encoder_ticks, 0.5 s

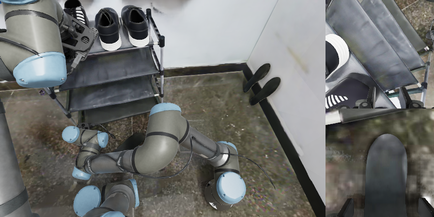R joints -12 -136 -76 -54 76 76, 351 397 11, 28 1 -96, 2 -100 0, 88. L joints -83 -68 -71 -96 95 125, 382 239 660, 54 15 -83, -77 48 -41, 35. Camera -111 -9 1007, 57 -4 -82, -8 -100 -1
1915,503,1186,1434,2911,2914,88,1102,1272,1242,956,3133,3467,35

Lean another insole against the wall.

1914,500,1180,1442,2911,2914,87,1102,1272,1242,956,3133,3467,35
